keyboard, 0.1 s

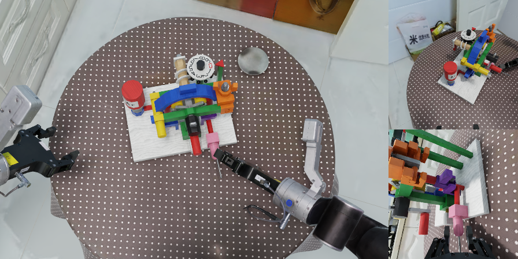R 62 1037 293, -74 35 58, 48 87 10, 27. L -233 888 272, 48 73 48, 71 0 -71, 53. Camera 1075, 0 95 32, 100 0 0

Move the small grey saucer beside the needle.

R> d16 r6 s2 q1 l3 z5
